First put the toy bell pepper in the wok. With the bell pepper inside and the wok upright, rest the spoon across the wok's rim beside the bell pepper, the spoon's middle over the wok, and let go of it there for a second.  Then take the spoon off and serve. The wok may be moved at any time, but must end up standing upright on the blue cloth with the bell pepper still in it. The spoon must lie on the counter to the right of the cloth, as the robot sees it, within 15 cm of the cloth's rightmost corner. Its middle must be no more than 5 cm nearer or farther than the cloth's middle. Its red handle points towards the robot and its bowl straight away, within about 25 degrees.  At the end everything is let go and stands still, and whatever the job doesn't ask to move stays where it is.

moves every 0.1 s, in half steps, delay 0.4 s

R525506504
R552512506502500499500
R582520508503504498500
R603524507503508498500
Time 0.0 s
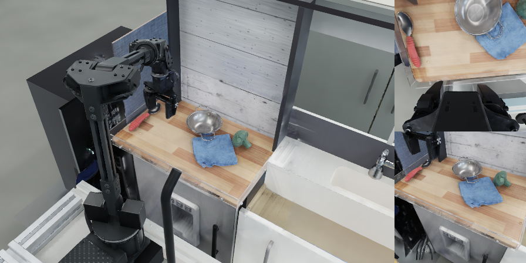C543 R477651429497600493420502561052

R615528506503510498500
R620530507503510498500
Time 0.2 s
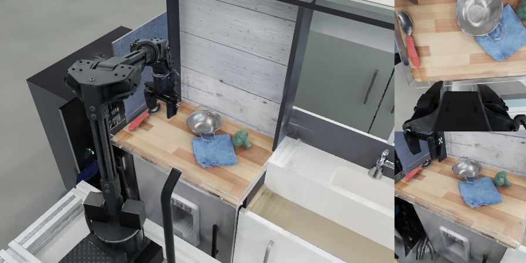C543 R478651429497600493419501559052

R622532506503510498500
R622532506503510498500
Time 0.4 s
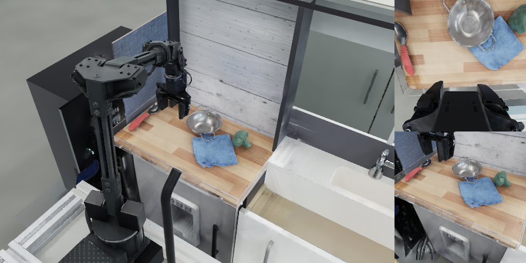C543 R487653431497600495419500559052

R612536503502508499500
R601538501502506499500
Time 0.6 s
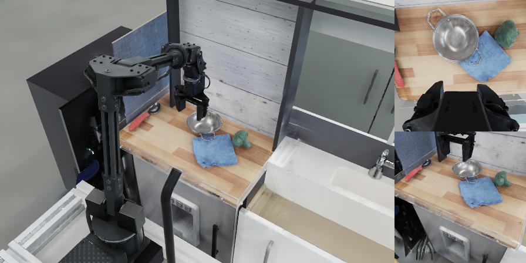C543 R495655432497600497420500560052

R563542497
R535542496
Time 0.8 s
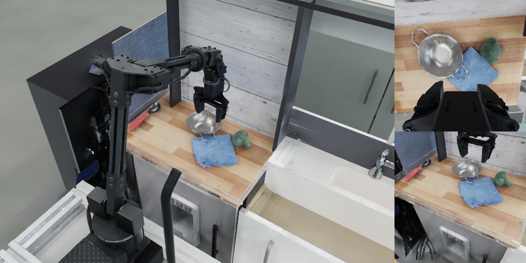C543 R510658434499600499421500561052

R513524498
R504508499
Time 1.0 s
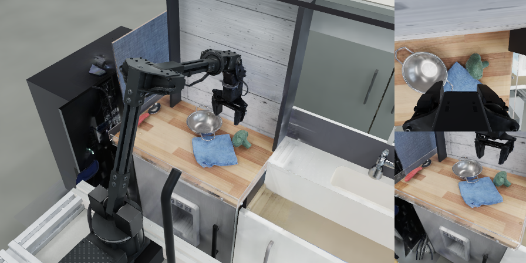C543 R521661435500600500421500562052

R504498499
hold
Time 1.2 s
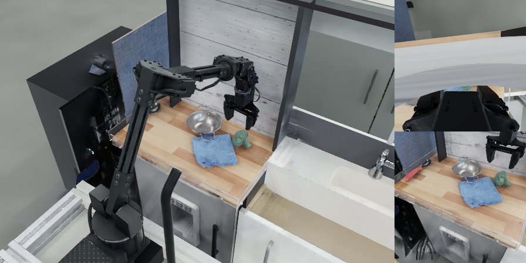C543 R526664435500600500422500563052

hold
hold
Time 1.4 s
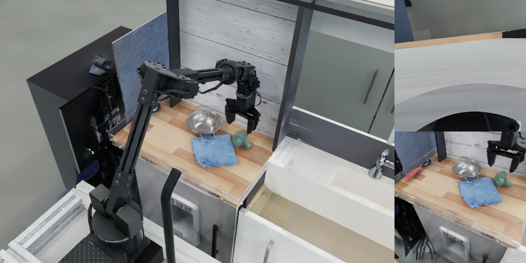C543 R527667435500600500422500563052

hold
hold
